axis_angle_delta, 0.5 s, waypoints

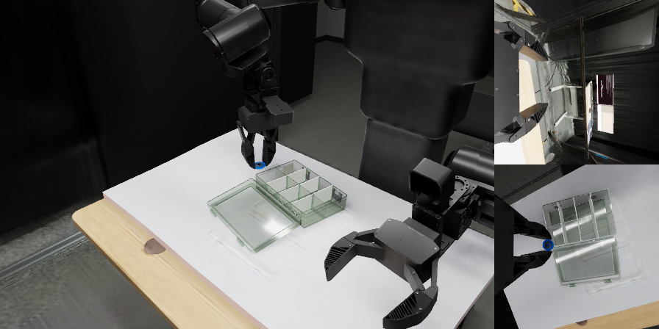R 301 -210 84, 0 1 -100, 92 -38 0, 28. L 585 220 169, 96 -14 -25, -15 -99 -2, 94. Camera 923 389 608, -59 -61 -52, -71 70 -1

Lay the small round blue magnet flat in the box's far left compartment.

right position: 0.2 12.7 -0.5; rotation: -0.02 -0.01 1.00 10.0; gripper: 1.7
